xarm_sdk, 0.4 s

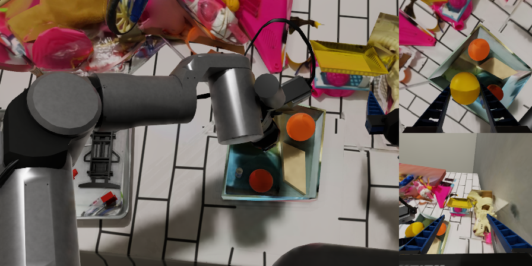R 438 -230 236, 80 10 -59, 13 -99 1, 101. L 410 -5 84, 18 -25 -95, -81 -59 0, 58. Camera 125 85 1005, 27 3 -96, 10 -100 0
right.set_servo_cartesian([438.3, -230.1, 235.6, 179.3, -53.6, 7.8])
right.set_gripper_position(850)
left.set_servo_cartesian([410.3, -5.4, 84.0, 179.9, -18.2, -53.9])
left.set_gripper_position(491)

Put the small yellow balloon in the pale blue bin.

left.set_servo_cartesian([409.4, -5.2, 58.9, 180.0, -18.0, -54.0])
left.set_gripper_position(148)
